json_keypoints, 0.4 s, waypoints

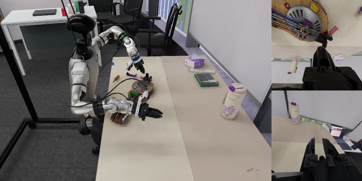R 376 -322 166, 97 -16 -16, -12 -96 25, 21. L 325 124 119, 43 2 -90, -5 100 0, 0. Camera 257 -963 768, 1 81 -59, 100 -2 0
{"right": {"points": [259.2, -303.1, 185.1, 378.6, -302.6, 161.3, 373.8, -341.6, 171.3]}, "left": {"points": [272.4, 121.6, 226.9, 324.0, 134.0, 118.9, 325.0, 114.1, 118.9]}}

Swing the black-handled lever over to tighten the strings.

{"right": {"points": [259.3, -303.0, 185.2, 378.7, -302.5, 161.4, 373.9, -341.6, 171.4]}, "left": {"points": [279.0, 121.9, 214.1, 330.6, 134.4, 106.0, 331.6, 114.5, 106.0]}}
